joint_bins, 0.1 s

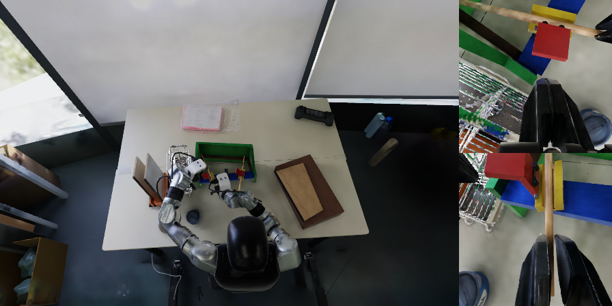R joints -51 5 27 8 76 54 -57, 327 111 89, 60 44 -66, 37 -89 -25, 6. L joints -81 62 -61 25 -27 50 -72, 355 191 125, 20 -36 -91, -83 -56 3, 0. Camera -99 42 1175, 49 0 -87, -3 -100 -2

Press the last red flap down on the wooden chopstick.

128 128 128 128 128 128 128 0 125 121 128 130 128 133 131 0
